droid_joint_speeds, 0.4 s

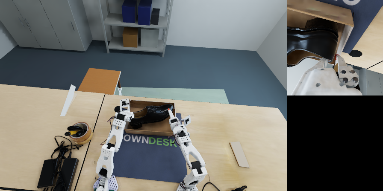R joints -19 2 12 12 11, 325 -108 95, 85 19 -49, -42 -32 -85, 64. L joints 10 35 -57 79 119, 317 128 89, 53 -11 -84, -15 96 -22, 13. Camera -76 33 766, 63 2 -78, 7 -100 3

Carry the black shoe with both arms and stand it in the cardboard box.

[0.00, -0.13, -0.01, 0.21, 0.00, 0.45, 0.00, 0.08, -0.12, 0.05, 0.00, 1.00]
